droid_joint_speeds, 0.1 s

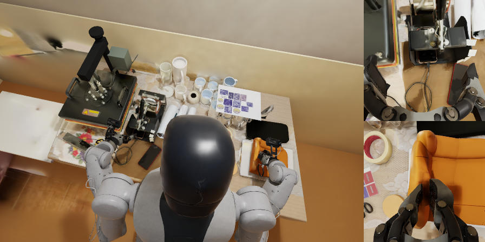R joints -108 -77 133 -128 -47 -14 76, 306 -434 151, 64 4 -77, -10 -99 -14, 9. L joints 109 -81 -124 -133 51 -30 -60, 351 354 214, 79 -20 -58, -24 -97 1, 121. Camera -20 19 1212, 42 2 -91, 8 -100 2

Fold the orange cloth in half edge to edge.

[0.08, 0.21, 0.44, 0.47, 0.68, -0.24, 0.12, 1.00, 0.00, 0.00, 0.00, 0.00, 0.00, 0.00, 0.00, 0.00]
